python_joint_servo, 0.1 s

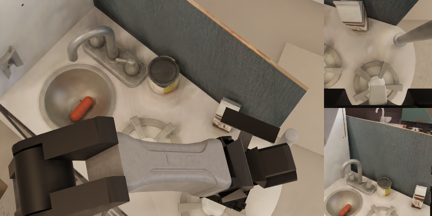R joints -39 115 70 -35 -12 -53, 285 -226 104, 27 6 -96, 27 -96 2, 27. Camera 96 -246 1054, 25 20 -95, 63 -78 0
arm.servo_j([-0.675, 2.002, 1.216, -0.608, -0.213, -0.929])
arm.gripper.move(0.027)

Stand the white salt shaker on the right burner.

arm.servo_j([-0.690, 2.072, 1.221, -0.550, -0.222, -1.002])
arm.gripper.move(0.021)
